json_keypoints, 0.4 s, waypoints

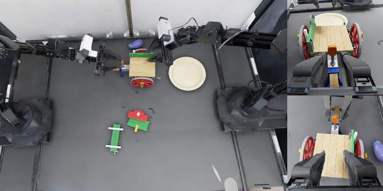R 222 -71 154, 1 80 -60, 100 0 1, 32. L 223 56 103, -14 -96 -22, -99 14 1, 27. Camera -162 -30 810, 31 -1 -95, -6 -100 -1
{"right": {"points": [221.3, -167.0, 226.8, 195.9, -71.3, 154.2, 248.2, -71.4, 154.5]}, "left": {"points": [239.8, 171.6, 129.7, 199.8, 59.2, 103.0, 246.5, 52.5, 102.7]}}

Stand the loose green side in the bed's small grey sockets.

{"right": {"points": [218.8, -166.4, 226.7, 192.9, -70.0, 155.0, 246.2, -70.1, 155.4]}, "left": {"points": [241.5, 172.4, 133.7, 200.1, 59.9, 108.1, 249.5, 52.8, 108.0]}}
